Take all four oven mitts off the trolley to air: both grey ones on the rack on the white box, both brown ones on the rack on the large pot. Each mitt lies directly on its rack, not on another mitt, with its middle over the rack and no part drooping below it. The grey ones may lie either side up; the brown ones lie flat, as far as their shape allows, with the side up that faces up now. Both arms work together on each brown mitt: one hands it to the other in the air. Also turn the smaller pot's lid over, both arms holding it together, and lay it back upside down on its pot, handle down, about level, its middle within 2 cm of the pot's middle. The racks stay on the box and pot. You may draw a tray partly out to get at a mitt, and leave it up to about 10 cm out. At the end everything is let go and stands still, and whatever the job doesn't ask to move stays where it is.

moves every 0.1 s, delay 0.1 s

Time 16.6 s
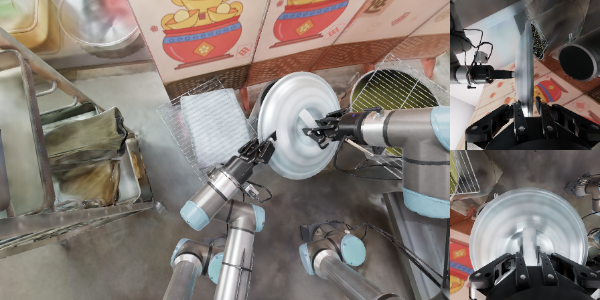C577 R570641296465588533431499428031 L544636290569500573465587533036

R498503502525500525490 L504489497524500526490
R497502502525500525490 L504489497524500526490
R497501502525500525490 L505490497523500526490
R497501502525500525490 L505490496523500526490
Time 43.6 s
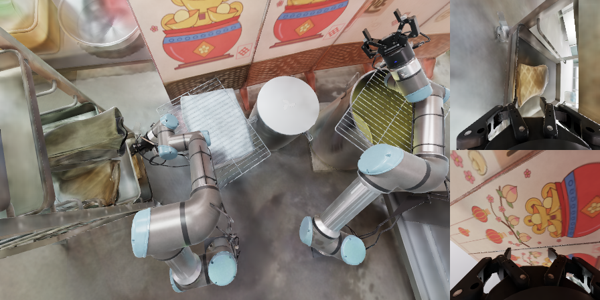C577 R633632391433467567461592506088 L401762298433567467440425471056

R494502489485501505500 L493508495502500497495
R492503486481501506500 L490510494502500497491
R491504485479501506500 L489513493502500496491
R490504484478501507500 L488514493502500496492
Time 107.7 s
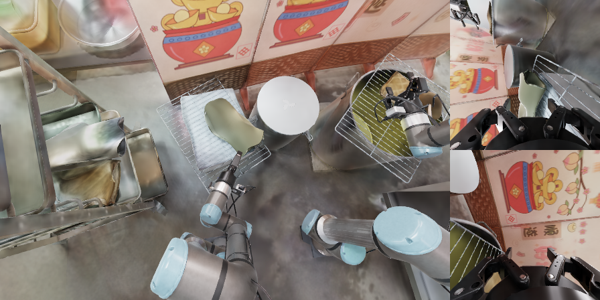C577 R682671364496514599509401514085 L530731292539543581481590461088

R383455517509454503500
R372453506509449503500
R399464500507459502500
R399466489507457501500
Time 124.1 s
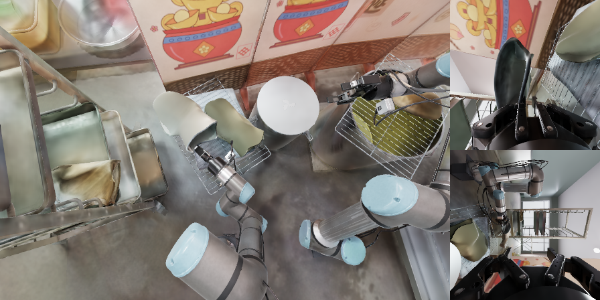C577 R595647328401507486493400499085 L477716299429517569519598496019

L497515490490503506490
L498508495495502503490
L499504498
L500502499
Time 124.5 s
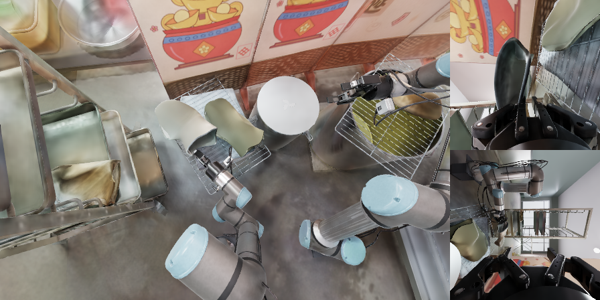C577 R595647328401507486493400499085 L476720297430519569514598488019

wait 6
L500501500
L499502500
L498504500500502500490
L497505500500504500490
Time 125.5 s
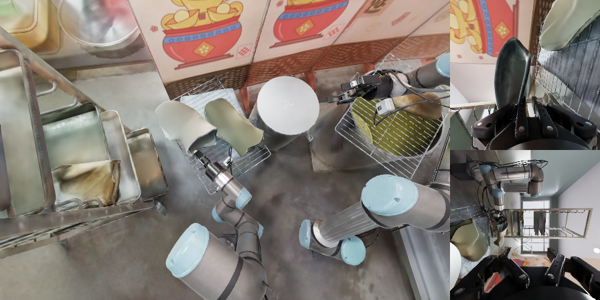C577 R595647328401507486493400499085 L476720297430519569514598487019

L496506499500505500490
L496507499500506500490
L495508499500506500490
L495508499500506500490
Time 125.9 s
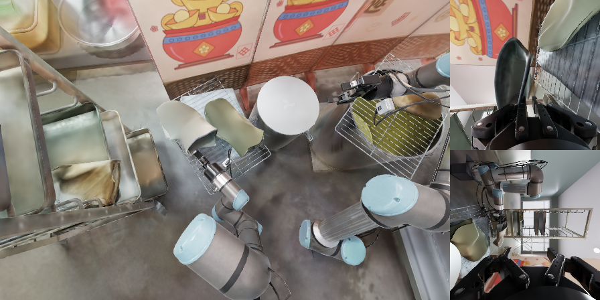C577 R595647328401507486493400499085 L476722297433519572513598486019

L495508499500506500490
L495508499500506500490
L495508499500506500490
L495508499500506500490
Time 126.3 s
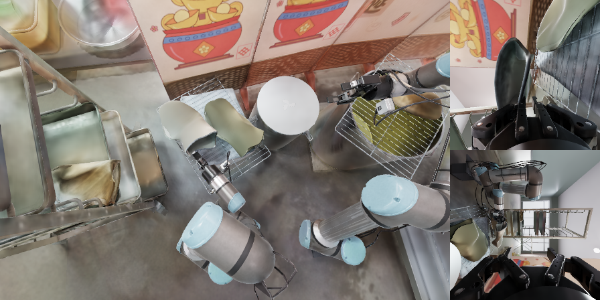C577 R595647328401507486493400499085 L475724296437519576513598485019

L495509499500506500490
L495510499500505501490
L496511499500504501490
L497513499500503501490
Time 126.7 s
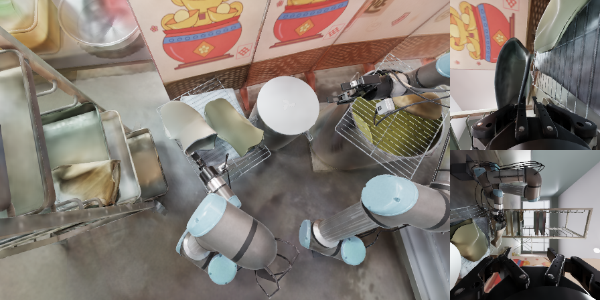C577 R595647328401507486493400499085 L474726296441519578512598485019

L498514499
L499515499
L499516499
L499517500
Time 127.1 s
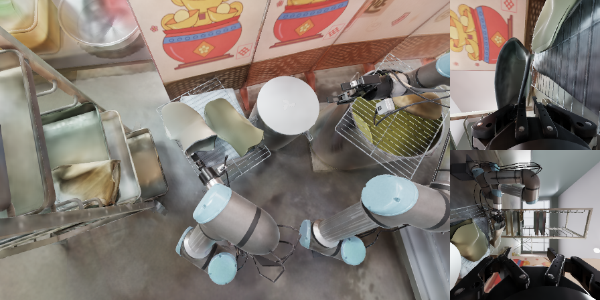C577 R595647328401507486493400499085 L473730296442519579511598485019

L499515500
L499512500
L499509501499500499514
L499507501
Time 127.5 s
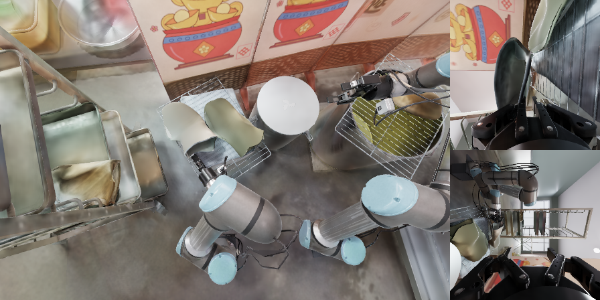C577 R595647328401507486493400499085 L473733296442519579511598485018

L499508502497500498511
L499509502496500497511
L498510503495500496513
L497510503495500496505
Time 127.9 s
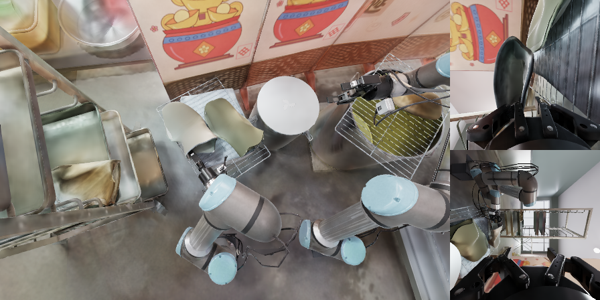C577 R595647328401507486493400499085 L473735297443521579512598483031

L497512503494500495513
L497513503493500495513
L497515503492500494510
L497516503491500493509
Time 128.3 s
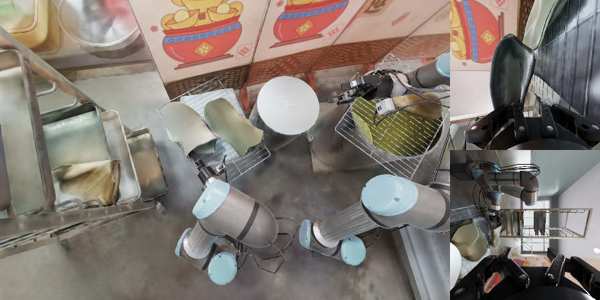C577 R595647328401507486493400499085 L473738297444527578516596478039

L497516502491500493507
L498516501491500493507
L500513497493500494500
L503509494495500496500
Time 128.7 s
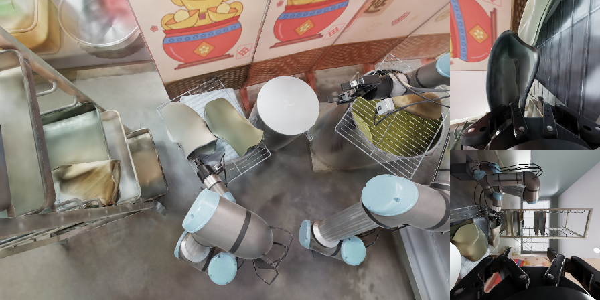C577 R595647328401507486493400499085 L472742298445536575521593471047

L506506490497500497500
L509503487
L511501485
L511500484
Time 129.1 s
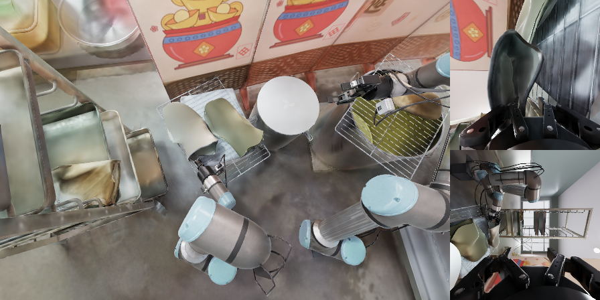C577 R595647328401507486493400499085 L473744296446540574524591467049

L511499484
L511499484
L510495485500499500500
L510493487
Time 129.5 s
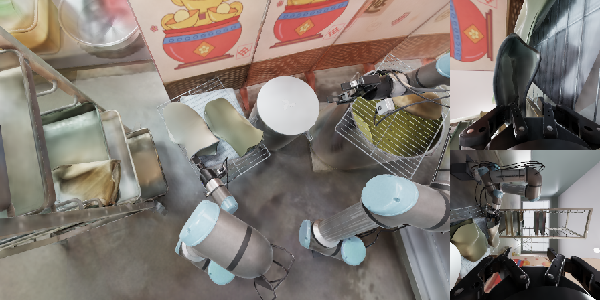C577 R595647328401507486493400499085 L476744292447541574524591467049

L508489488500498500500
L507486490500497500500
L506483491500496500500
L505482491500496501500
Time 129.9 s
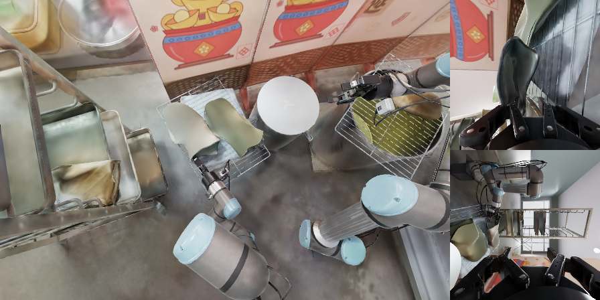C577 R595647328401507486493400499085 L478742289445541573525591467049

L505481491500496501500
L505481491500496501500
L505481492500496500500
L505481492500496500500
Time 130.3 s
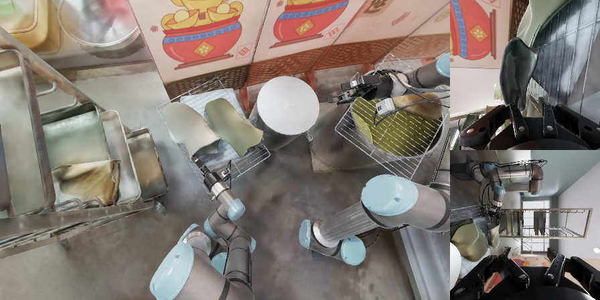C577 R595647328401507486493400499085 L479737287443541571525591468049

L505481492500497500500
L505481492500497500500
L504484493
L504486495501497500500
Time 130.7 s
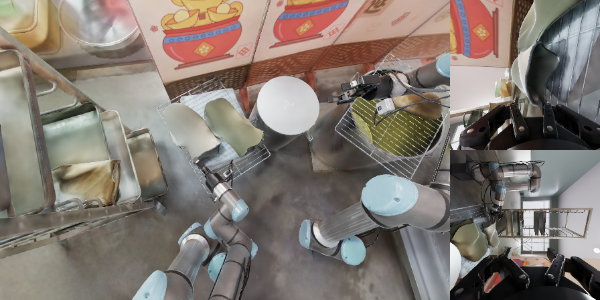C577 R595647328401507486493400499085 L481733285441541569526591469049

L502490497
L502493498
L501496499
L501497500
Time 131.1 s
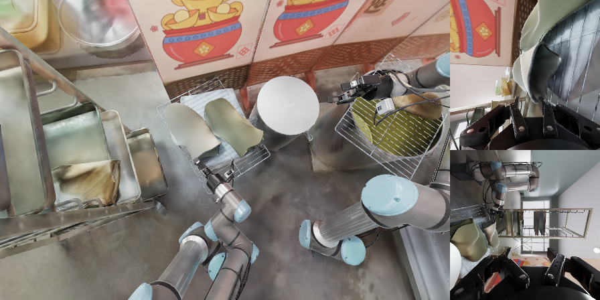C577 R595647328401507486493400499085 L481731284439541568527591470049

L500498500
hold
hold
hold
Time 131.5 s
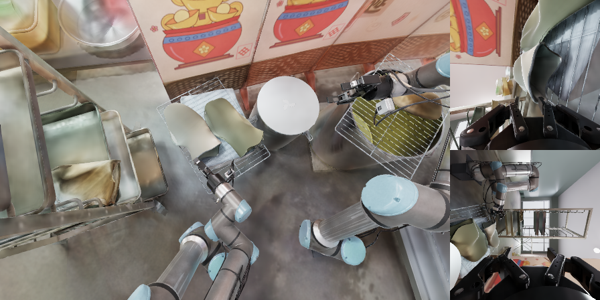C577 R595647328401507486493400499085 L481730284439540568527591470049

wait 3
L500496503502500499500
L501483510507497496500
L500463520516493491500
L499438532528487485500
L494413541540481479500
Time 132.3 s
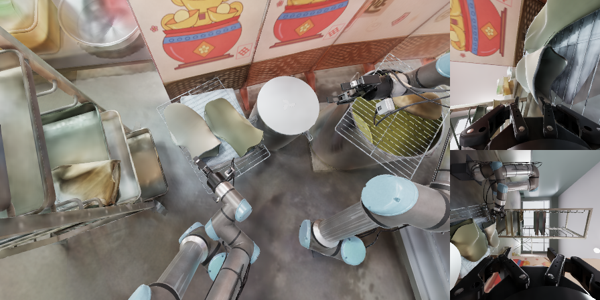C577 R595647328401507486493400499085 L482726286439538569531592476049

L486389546552476474500
L475370546563470470500
L476395534552476476500
L465389526559472473500
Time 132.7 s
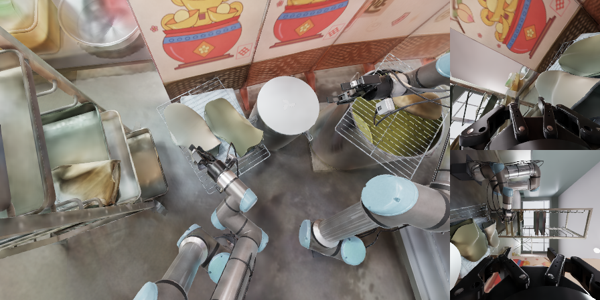C577 R595647328401507486493400499085 L479702297432524570549585519049

L454386515567469471500
L441380503578464468500
L450406498564470474500
L442413484571467474500
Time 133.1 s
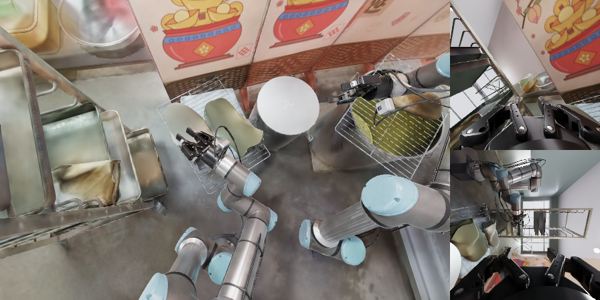C577 R595647328401507486493400499085 L469674302419507559554547569049

L437426470576464474500
L431438457586459472500
L430456447593456472500
L434481441595454473500
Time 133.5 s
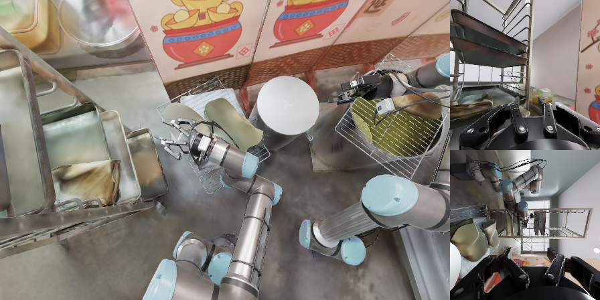C577 R595647328401507486493400499085 L452652295404497528528473592049

L442507442593454476500
L453528448589455479500
L463544458582457482500
L472553469573461485500
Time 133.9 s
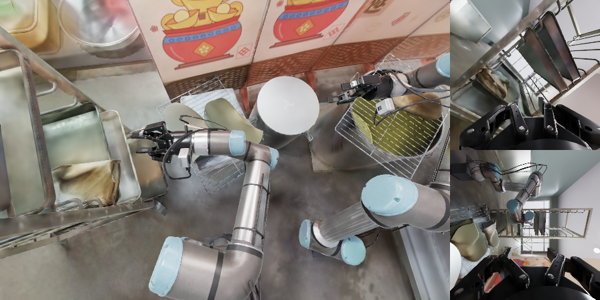C577 R595647328401507486493400499085 L438653281401511492487414549049

L480554479562466488500
L486549488550472490500
L491538494536480493500
L494526498523487496500
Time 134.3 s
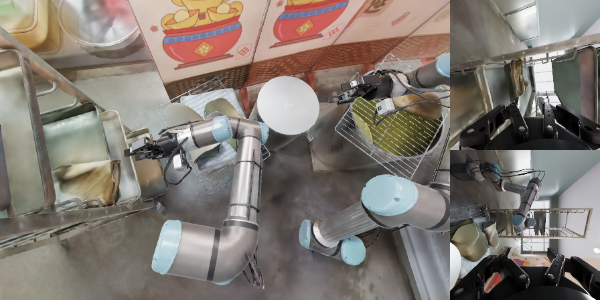C577 R595647328401507486493400499085 L433665276408529475471404496049

L497516500513492498500
L498508501506496499500
L499504501503498499500
L500502501
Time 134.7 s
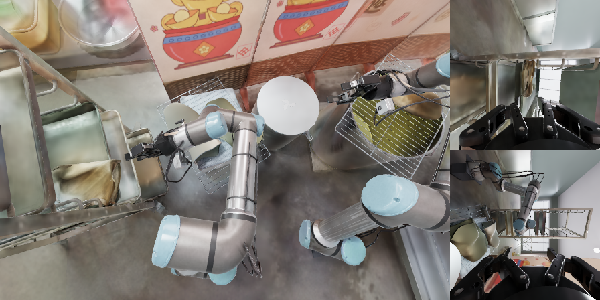C577 R595647328401507486493400499085 L433668276410534473470406484049

hold
hold
hold
hold
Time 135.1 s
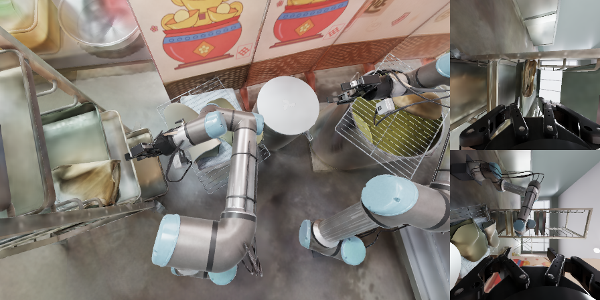C577 R595647328401507486493400499085 L433668276410535473469406483049

hold
L487504497
L459510489
L432515480
L426516476
L440512480
L460507485
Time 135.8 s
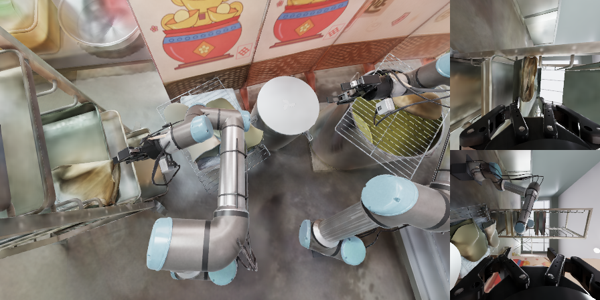C577 R595647328401507486493400499085 L420672273410535473469407483049

L478503491
L489501496
L495500498
L497500499
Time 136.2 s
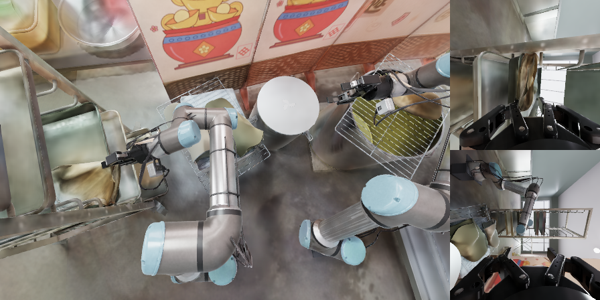C577 R595647328401507486493400499085 L413673270410535473469406483049

hold
hold
hold
hold
